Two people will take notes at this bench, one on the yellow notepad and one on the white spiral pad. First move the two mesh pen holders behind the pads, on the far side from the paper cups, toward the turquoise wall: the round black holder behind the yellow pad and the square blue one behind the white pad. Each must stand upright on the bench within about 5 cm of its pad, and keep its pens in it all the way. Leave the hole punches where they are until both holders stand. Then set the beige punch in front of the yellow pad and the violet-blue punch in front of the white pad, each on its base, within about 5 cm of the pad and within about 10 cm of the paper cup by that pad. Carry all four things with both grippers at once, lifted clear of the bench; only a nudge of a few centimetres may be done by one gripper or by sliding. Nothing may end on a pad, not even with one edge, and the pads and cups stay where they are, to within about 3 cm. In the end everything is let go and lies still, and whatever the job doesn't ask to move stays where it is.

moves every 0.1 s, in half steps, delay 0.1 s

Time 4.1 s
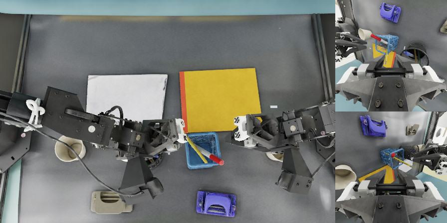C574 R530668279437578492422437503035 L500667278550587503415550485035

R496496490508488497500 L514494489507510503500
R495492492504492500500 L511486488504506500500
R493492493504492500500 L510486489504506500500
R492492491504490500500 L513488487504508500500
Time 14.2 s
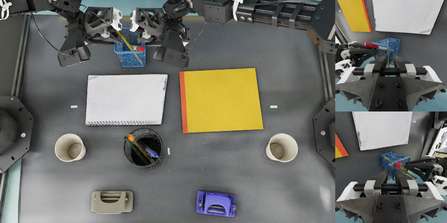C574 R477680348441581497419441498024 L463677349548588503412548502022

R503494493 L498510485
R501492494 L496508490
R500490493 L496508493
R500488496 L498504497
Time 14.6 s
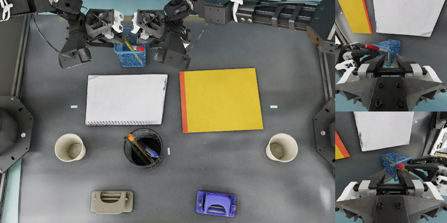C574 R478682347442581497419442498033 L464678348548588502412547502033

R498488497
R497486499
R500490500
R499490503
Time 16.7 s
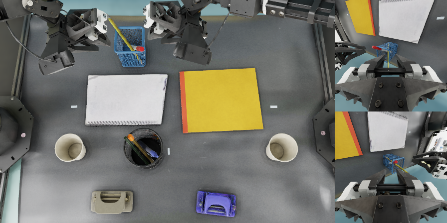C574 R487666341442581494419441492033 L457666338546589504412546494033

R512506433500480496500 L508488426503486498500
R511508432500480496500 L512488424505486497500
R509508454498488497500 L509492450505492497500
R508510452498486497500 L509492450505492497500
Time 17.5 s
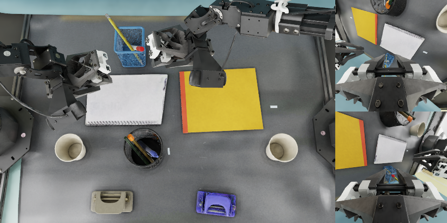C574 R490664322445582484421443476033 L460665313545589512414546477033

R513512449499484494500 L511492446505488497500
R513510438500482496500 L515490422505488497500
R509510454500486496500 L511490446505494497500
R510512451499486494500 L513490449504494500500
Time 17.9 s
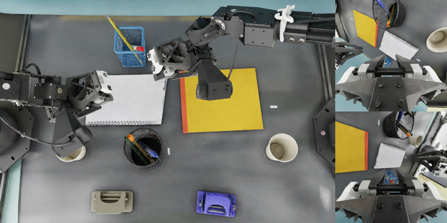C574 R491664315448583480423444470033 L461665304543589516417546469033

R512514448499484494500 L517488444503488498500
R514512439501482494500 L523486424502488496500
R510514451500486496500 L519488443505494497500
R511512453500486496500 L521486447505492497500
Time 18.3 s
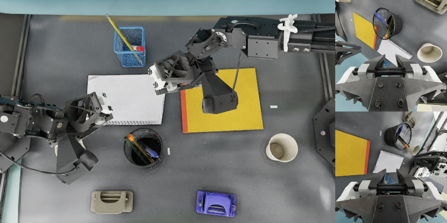C574 R493663305450583476425445463033 L462665291541589520419546463033

R513514449500484493500 L521486440502488496500
R514514444500482493500 L523486427502488496500
R511514453499486494500 L520486442502494496500
R508520460499488494500 L521492454502494496500
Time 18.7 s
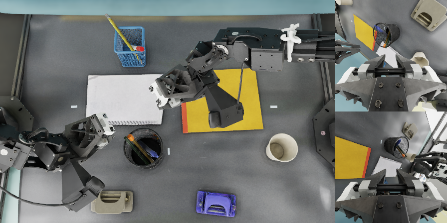C574 R494662297454584472428446456033 L463664281539589524422546457033

R507524465500490496500 L523494462501492497500
R507528465499490494500 L522498463501494497500
R504524469500492496500 L520496468500496496500
R503524475500494496500 L519494474501496494500
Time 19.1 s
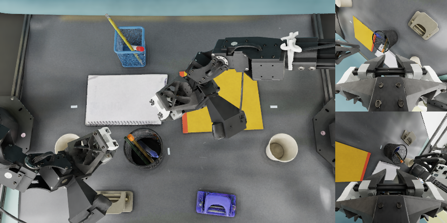C574 R495663291456584470430446452033 L465665274537589526424545453033

R503524479500494496500 L518492479
R501526483500494496500 L519494486
R500532486500496493500 L521496489
R498534485499496494500 L522502493500498496500
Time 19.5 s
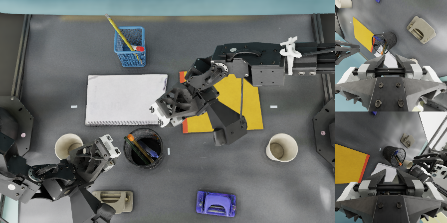C574 R494663288456584469432446450033 L466667272537589528425546452033

R496538486499498494500 L522500493
R499538491500498493500 L517496494
R501534494500498493500 L514492496
R502534496499498491500 L517488497
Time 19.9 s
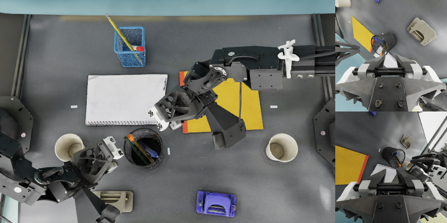C574 R494664286456584469433446450033 L467668271536589528426546451033

R502534496497500492500 L514490496
R502532496497500492500 L512488497
R502530496499500494500 L514488496
R503524498 L510490496
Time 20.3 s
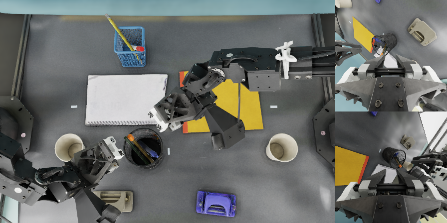C574 R494666286457585468432447450033 L467668271537589528426546451033

R502516499 L506494499
R502508499 L503496498
R503506498
hold
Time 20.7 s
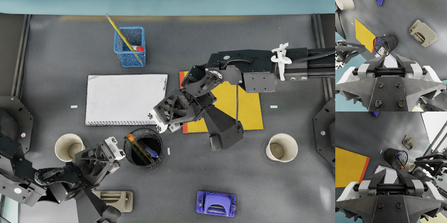C574 R494668286459585468431448450033 L468667271538588528427547451033

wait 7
R493512497 L505510504
R490520495 L510522508
R485530491 L514532510
R485532488 L513538518
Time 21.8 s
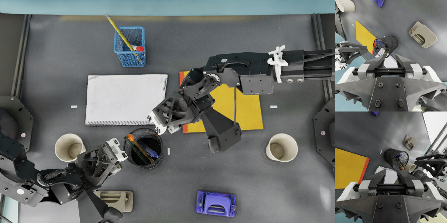C574 R493670285459585468431448450033 L470668270539588527426548452033

R486530490 L510536520
R489524493 L506532517
R490518495 L503528517
R492516495 L501526516
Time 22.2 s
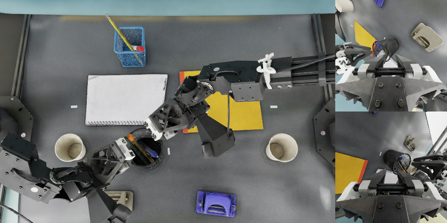C574 R491676284459585468431448450033 L473673271540588527427548452033

R490512495 L500524514
R490512495 L499524517
R488510496500498500500 L499526517
R491506496 L498520515
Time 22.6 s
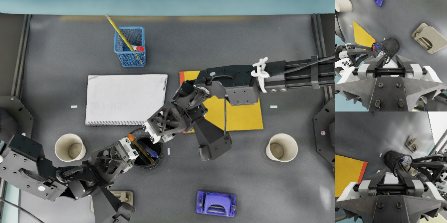C574 R491679283460586468430449450033 L474675272540588527427548452033

R492498498 L494514513
R490492499 L493510511
R490490499 L493510511
R490490499 L493510511
R489488502 L493510511
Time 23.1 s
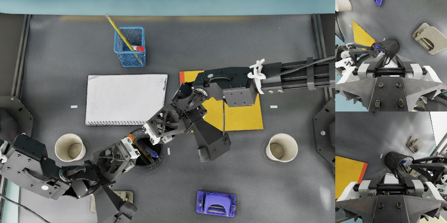C574 R490680283461586468430449450033 L475676272540588527427548452033

R494492501 L494506509
R497496499 L496504505
L498502504
hold
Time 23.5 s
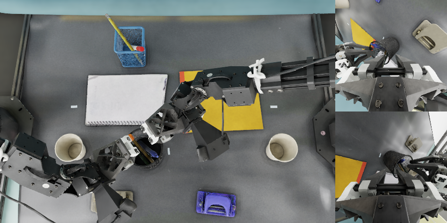C574 R489679283460586468431448449033 L474677274539588528427547452033

hold
hold
hold
R500500500500500500467 L500500500500500500467
R500498500501500502467 L502498499500502500467
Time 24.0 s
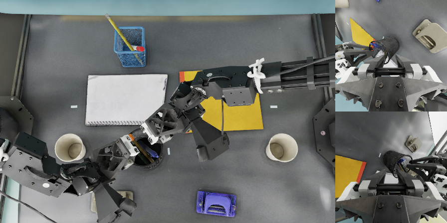C574 R489679283460586468431448449026 L474678274538588528427547451026

R500500500501500502481 L499500498500502500481
R501502502502502499490 L499500498500500500489
R503502501500502500490 L499498498500500500489
R500500500500500500490 L499500498500500500489
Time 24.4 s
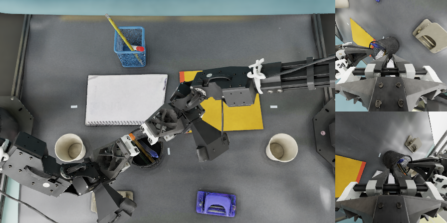C574 R489679282460586468431448449011 L474678274539588528426547452012

R502492499 L498490501
R501482502 L501480497
R503460505 L501460502
R506438506 L507436503
R519436526500508500490 L517434527498506497490
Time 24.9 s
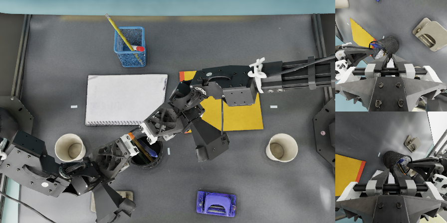C574 R489676282460586468431449449011 L473675274538588528425547453012

R531446546500512500490 L525444548498510497490
R541466562500516500490 L535464568498512497490
R549480566500518500490 L542476575498512497490
R545488561500518500490 L541484569497512495490
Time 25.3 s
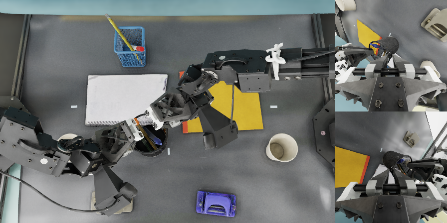C574 R494670290458586471428449454011 L477668282539588525421546459011

R547492563499518503490 L543488568497512495490
R548494565498518501490 L542490571497512495490
R547496563500516500490 L542490571496512498490
R548498565500516500490 L545492571496512498490
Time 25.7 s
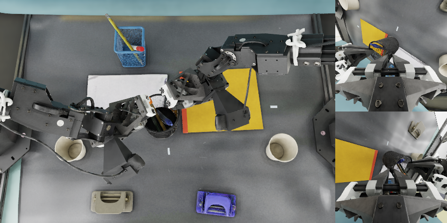C574 R500669300455586475423449462011 L483668295542588521418547468011

R548498565500518500490 L545494571496512498490
R548498562500516500490 L544496569497510495490
R548498565500518500490 L545494571497510495490
R547500567500518500490 L546494573496512498490
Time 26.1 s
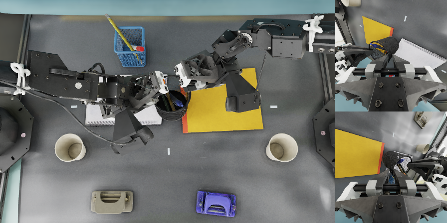C574 R507669311453586480420449469011 L490668307544588517415547476011

R547498567500518500490 L544494574496512498490
R546498566500518500490 L543494572496510498490
R548498565500518500490 L544494574497510495490
R544498567498518501490 L543494572497512495490
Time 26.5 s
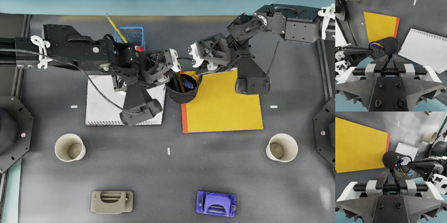C574 R514669322451586485417449477011 L496668319545589512413546485011

R544496567499518503490 L545490576497512495490
R547496567501518502490 L545490576498512497490
R546498566500518500490 L544490574498512497490
R546498566500518500490 L544490574496512498490
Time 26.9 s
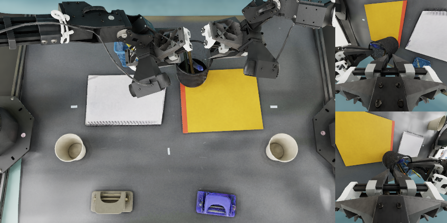C574 R521669333450586489415449485011 L503668332546589508412546494011

R544496567500520500490 L544490574496512498490
R545496564501520502490 L544488574497512495490
R542506559501518502490 L540498567497512495490
R536512553499516503490 L537504559497510495490
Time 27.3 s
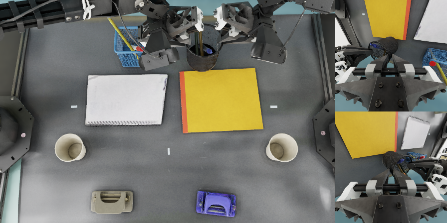C574 R528670343450586495414449494011 L510669344546589503411546502011

R530516547499514503490 L531506549498506497490
R519526530498508501490 L518516533
R511530517498506501490 L511522517
R506530510 L506522510497500499490
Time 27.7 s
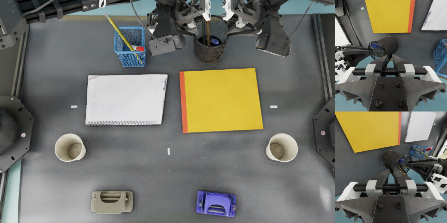C574 R532673350449586498414449498011 L514672351547589500412546506011

R506526510 L505518508
R505522511 L505512508
R504516510 L504508507
R504518507 L503508508
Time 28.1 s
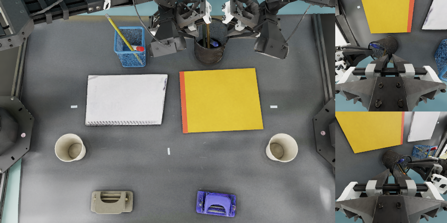C574 R533677350449586498414449499011 L514676352546589500411546506010

R503518505 L504506502
R503518505 L505508504
R502514503 L502504503
R502510503
